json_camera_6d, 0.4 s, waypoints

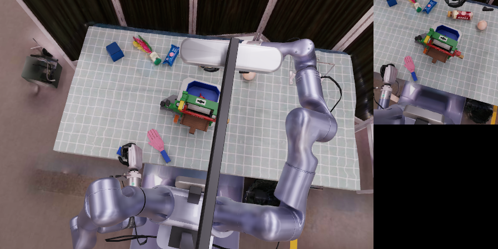R 52 -181 854, -73 68 1, -63 -69 36, 3, tips -24 97 102, -45 102 130, -41 79 80, -55 82 68, -71 77 58. L -286 124 1171, -65 -7 76, 40 -88 27, 50, tips 12 95 129, 30 133 151, 33 77 94, 46 80 80, 63 78 73. Camera 1177, 0 -28 -96
{"right": {"position": [0.052, -0.181, 0.854], "rotation": [-0.251, -0.257, -0.933, -0.632, -0.687, 0.359], "gripper": 0.003, "thumb": [-0.024, 0.097, 0.102], "index": [-0.045, 0.102, 0.130], "middle": [-0.041, 0.079, 0.080], "ring": [-0.055, 0.082, 0.068], "little": [-0.071, 0.077, 0.058]}, "left": {"position": [-0.286, 0.124, 1.171], "rotation": [-0.646, -0.474, -0.599, 0.397, -0.878, 0.267], "gripper": 0.050, "thumb": [0.012, 0.095, 0.129], "index": [0.030, 0.133, 0.151], "middle": [0.033, 0.077, 0.094], "ring": [0.046, 0.080, 0.080], "little": [0.063, 0.078, 0.073]}}

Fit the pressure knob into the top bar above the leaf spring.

{"right": {"position": [0.052, -0.181, 0.854], "rotation": [-0.250, -0.258, -0.933, -0.632, -0.687, 0.359], "gripper": 0.004, "thumb": [-0.024, 0.097, 0.102], "index": [-0.045, 0.102, 0.130], "middle": [-0.041, 0.079, 0.080], "ring": [-0.055, 0.082, 0.068], "little": [-0.071, 0.077, 0.058]}, "left": {"position": [-0.291, 0.125, 1.181], "rotation": [-0.645, -0.472, -0.601, 0.394, -0.879, 0.267], "gripper": 0.056, "thumb": [0.012, 0.096, 0.128], "index": [0.030, 0.132, 0.151], "middle": [0.033, 0.077, 0.094], "ring": [0.046, 0.080, 0.080], "little": [0.063, 0.078, 0.073]}}
